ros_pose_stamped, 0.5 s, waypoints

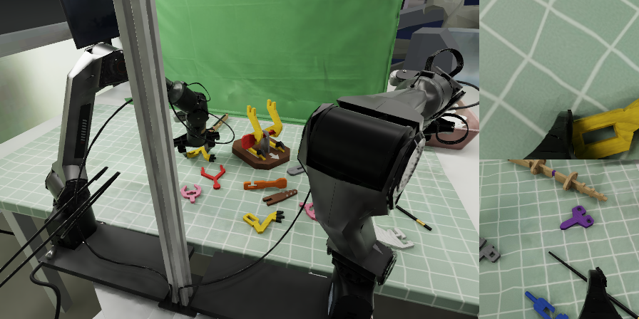R 279 -370 227, 74 -8 -66, -10 -100 1, 38. L 398 186 16, 43 29 -86, 57 -82 1, 64. Camera -390 -207 531, 81 25 -54, 29 -96 0
right_pose: {position: {x: 0.2792, y: -0.3697, z: 0.2273}, orientation: {x: 0.911, y: -0.043, z: 0.410, w: 0.022}}
right_gripper: {position: 0.0378}
left_pose: {position: {x: 0.3978, y: 0.1860, z: 0.0164}, orientation: {x: -0.918, y: -0.292, z: -0.257, w: 0.074}}
left_gripper: {position: 0.0639}

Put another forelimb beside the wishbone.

right_pose: {position: {x: 0.2793, y: -0.3697, z: 0.2275}, orientation: {x: 0.911, y: -0.043, z: 0.410, w: 0.022}}
right_gripper: {position: 0.0369}
left_pose: {position: {x: 0.3976, y: 0.1862, z: 0.0133}, orientation: {x: -0.918, y: -0.291, z: -0.257, w: 0.075}}
left_gripper: {position: 0.0237}
